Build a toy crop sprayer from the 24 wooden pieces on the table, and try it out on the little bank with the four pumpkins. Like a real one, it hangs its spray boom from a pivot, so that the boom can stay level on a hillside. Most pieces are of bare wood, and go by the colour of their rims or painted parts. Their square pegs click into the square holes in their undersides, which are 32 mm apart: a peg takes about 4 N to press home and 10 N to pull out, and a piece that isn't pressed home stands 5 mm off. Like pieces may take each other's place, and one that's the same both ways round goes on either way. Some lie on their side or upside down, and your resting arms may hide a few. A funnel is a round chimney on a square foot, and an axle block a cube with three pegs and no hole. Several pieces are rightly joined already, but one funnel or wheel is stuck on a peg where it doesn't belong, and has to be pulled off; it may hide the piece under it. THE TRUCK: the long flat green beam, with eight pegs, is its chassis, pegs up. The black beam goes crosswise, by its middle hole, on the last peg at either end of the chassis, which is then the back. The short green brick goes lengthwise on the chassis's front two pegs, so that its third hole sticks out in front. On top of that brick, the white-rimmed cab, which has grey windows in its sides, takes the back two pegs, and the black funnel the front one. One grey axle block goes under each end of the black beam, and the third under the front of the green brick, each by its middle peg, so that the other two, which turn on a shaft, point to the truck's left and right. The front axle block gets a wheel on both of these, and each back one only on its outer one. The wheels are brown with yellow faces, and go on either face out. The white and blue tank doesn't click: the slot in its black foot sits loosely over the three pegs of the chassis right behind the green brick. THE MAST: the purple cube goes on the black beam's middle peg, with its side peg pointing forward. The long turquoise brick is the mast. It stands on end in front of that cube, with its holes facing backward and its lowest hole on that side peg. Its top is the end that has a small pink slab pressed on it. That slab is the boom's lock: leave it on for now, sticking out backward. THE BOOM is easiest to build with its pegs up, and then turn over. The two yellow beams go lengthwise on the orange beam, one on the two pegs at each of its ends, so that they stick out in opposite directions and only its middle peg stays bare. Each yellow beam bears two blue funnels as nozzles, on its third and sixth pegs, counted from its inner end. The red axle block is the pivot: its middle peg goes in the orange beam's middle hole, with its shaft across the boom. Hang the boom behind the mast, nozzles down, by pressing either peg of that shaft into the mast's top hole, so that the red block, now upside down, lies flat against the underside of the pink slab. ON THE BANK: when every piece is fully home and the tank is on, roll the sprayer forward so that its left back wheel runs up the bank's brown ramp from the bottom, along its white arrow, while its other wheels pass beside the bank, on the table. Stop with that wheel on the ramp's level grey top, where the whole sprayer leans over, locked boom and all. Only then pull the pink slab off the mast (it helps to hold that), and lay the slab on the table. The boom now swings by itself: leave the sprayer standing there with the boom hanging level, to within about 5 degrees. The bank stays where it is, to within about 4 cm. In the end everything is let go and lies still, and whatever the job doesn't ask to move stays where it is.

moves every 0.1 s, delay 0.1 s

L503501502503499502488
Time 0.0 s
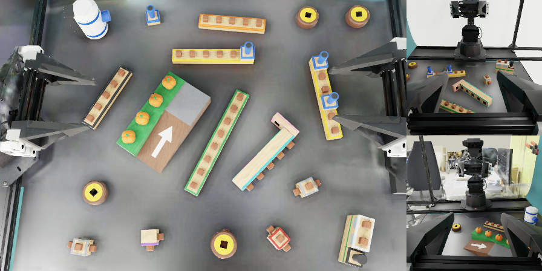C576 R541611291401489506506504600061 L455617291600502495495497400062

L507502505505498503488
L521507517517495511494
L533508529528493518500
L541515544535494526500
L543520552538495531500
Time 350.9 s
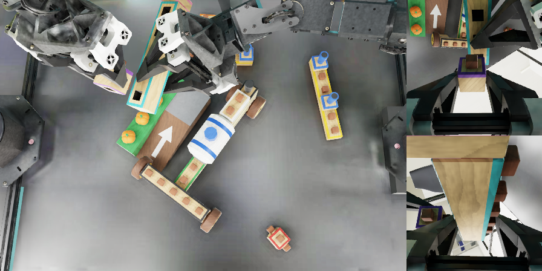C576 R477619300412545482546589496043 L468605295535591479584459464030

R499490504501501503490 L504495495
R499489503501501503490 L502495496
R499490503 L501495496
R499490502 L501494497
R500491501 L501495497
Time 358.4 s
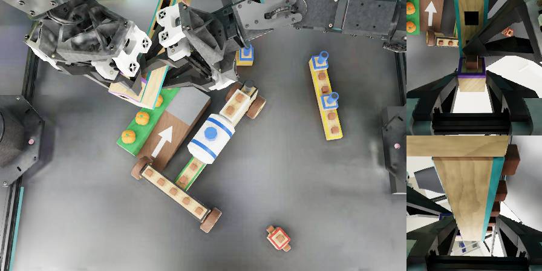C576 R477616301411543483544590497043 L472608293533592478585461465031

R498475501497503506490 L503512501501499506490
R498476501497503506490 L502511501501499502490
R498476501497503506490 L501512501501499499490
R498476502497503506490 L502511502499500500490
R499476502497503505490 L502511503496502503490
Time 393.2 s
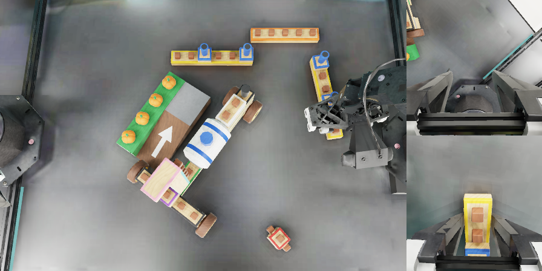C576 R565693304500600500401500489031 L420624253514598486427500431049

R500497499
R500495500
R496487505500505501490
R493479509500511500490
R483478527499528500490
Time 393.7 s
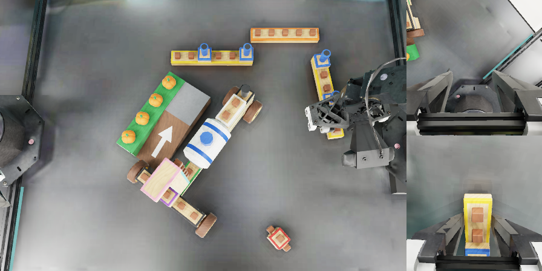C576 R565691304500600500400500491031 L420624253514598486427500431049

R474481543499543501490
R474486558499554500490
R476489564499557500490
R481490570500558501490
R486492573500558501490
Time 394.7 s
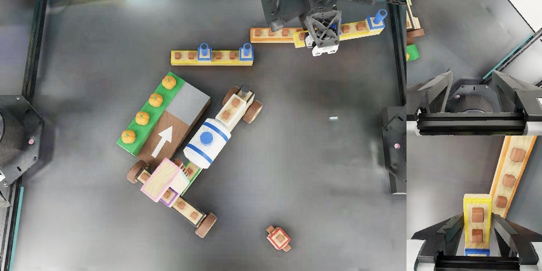C576 R554684353501600499491501600031 L420624253514598486427500431049

R501505516501509502490
R498501507501503502490
R498498505
R499496504
R499496505
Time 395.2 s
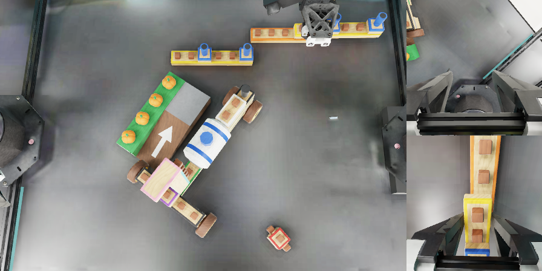C576 R555686357500600498503502600031 L420624253514598486427500431049

R499496505
R499496505
R499496505
R500497503
R499498502
R500498502
R500498501
R500498501
R499498501
hold
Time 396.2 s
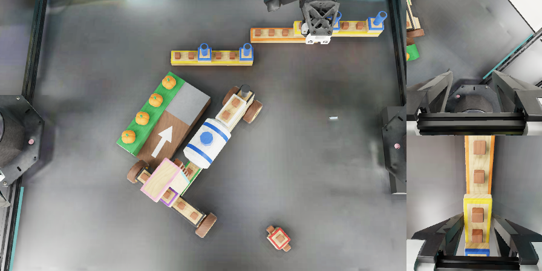C576 R555686358499600499504501600031 L420624253514598486427500431049

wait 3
R499500501501500500490
R499501501
hold
R500502500
R500503499
R500504498
R501505497
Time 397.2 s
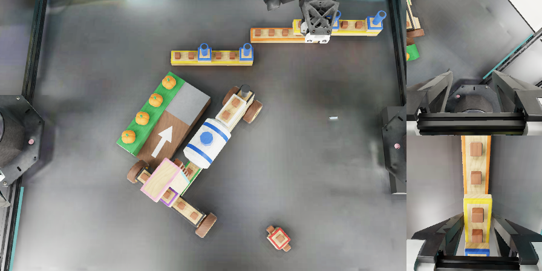C576 R554685359498600500504500600031 L420624253514598486427500431049

R502507497499499498490
R503508496498499498490
R503509495497500498490
R503508495498500498490
R502507495498499498490
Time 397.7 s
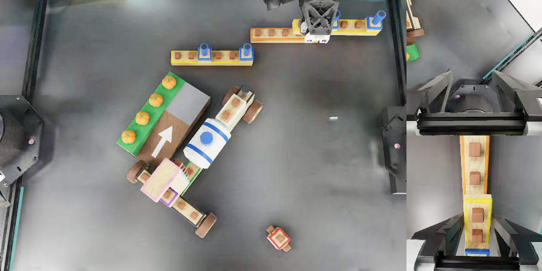C576 R554686360498600501504499600031 L420624253514598486427500431049

R502507495498499498490
R503507496
R503507496
R501505497
R501504497
R501504497
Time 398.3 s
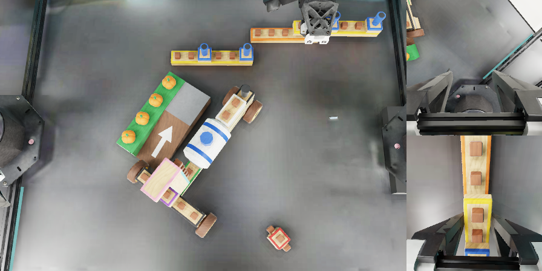C576 R555687359499600500504500600031 L420624253514598486427500431049

R501504497
R500500500500500500490
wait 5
R500498500
R499496500
R499496500
R498497500
R497497501
R498498500500500501490
R498499500
R499500500500500500490
R499501500
R499502500499500500490
R499502500
R500504500
R500504499
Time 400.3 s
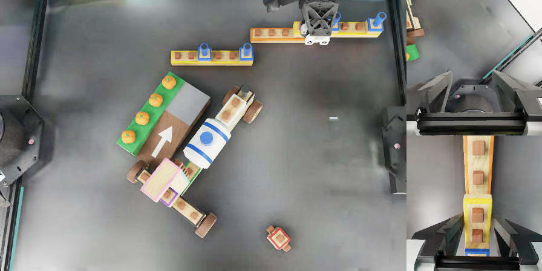C576 R555687358500600498504502600031 L420624254514598486427500431049

hold
hold
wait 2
R500502500499500499490
R501504499
R501505498499499499490
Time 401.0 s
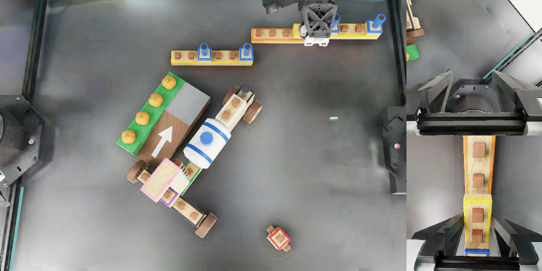C576 R555688358501600498504502600031 L420624254514598486427500431049

R502507498498500498490
R503509497498500498490
R504510495497500498490
R505510494497499498490
R505510494497499497490
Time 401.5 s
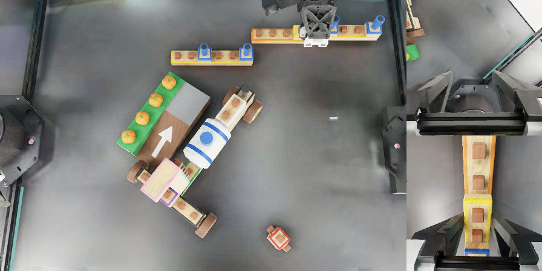C576 R555689358501600497504503600031 L420624254514598486427500431049

R506512493495499497490
R507514491492499497490
R506514492495500498490
R506514492499500500490
R507514491499500496490
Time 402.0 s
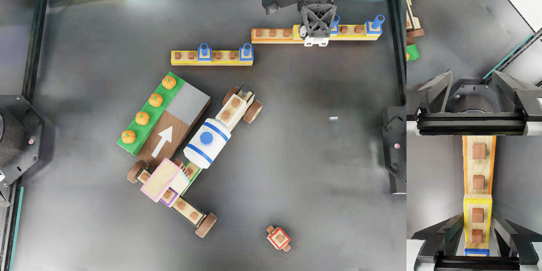C576 R555689358501600496504504600031 L420624254514598486427500431049

R507514492498500492490
R506514492496500494490
R506513492495500498490
R506513492495500498490
R507513492495500498490
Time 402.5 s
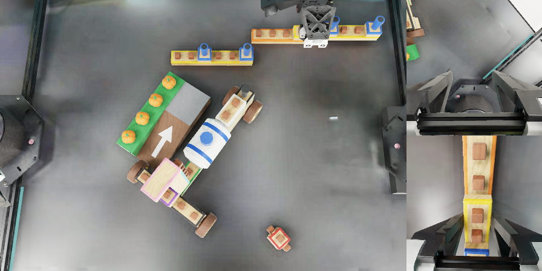C576 R555689358502600497504503600031 L420624253514598486427500431049

R507513493496500498490
R506513492496500497490
R506513491496500497490
R507513492496500497490
R507512493496501497490
R507513492496500497490
R506512493496500497490
R507513492496500497490
R507513493496500497490
R507513492496500497490
R503506496498500498490
R500501499499500500490
R498495501500500501490
R498491501501499501490
R498491501
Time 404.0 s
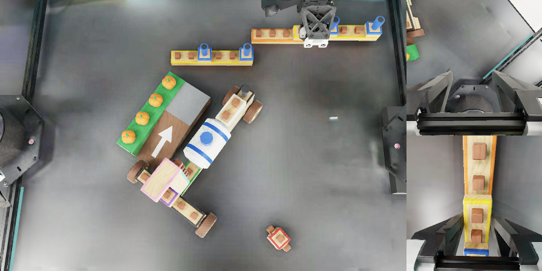C576 R555690358502600496503504600031 L420624253514598486427500431049

R498492503
R498493503
R497493503
R497493503
R497493503
R498493503
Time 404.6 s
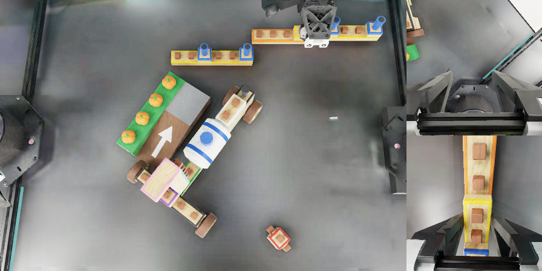C576 R555689358502600496503504600031 L420624253514598486427500431049

R498495502
R498498501
R499499502
hold
hold
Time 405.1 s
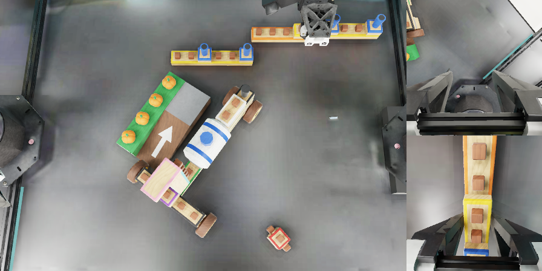C576 R555688358501600497503503600031 L420624253514598486427500431049

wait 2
R500503500
R502507498499501499490
R502507497499501499516
R502506497498501499516
R502506497499500499514
R502507496
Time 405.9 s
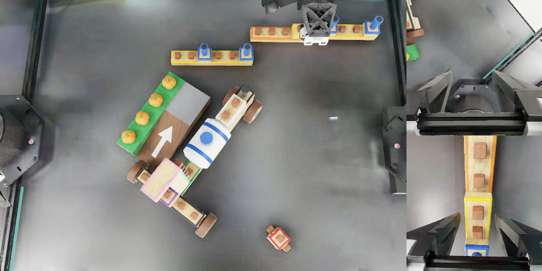C576 R555688359501600498503502600045 L420624253514598486427500431049

R502506497
R503506497
R504507496498500498500
R502502497
R502499497
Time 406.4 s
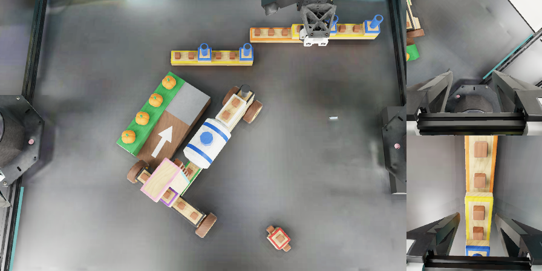C576 R555689358501600497503503600046 L420624253514598486427500431049

R500487499
R498476501
R482464507503501504500
R467459513506501507500
R444462514508500510500
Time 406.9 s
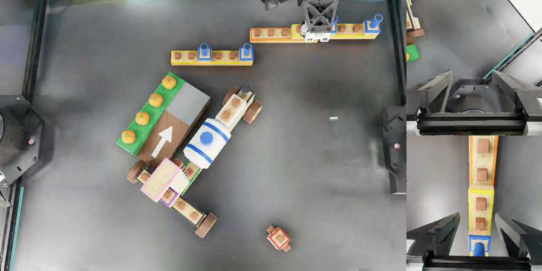C576 R553682358502600496503503600046 L420624253514598486427500431049

R428465513508500512500
R419475504506500513500
R417482498504500512500
R417489489502500511500
R417493483500500511500
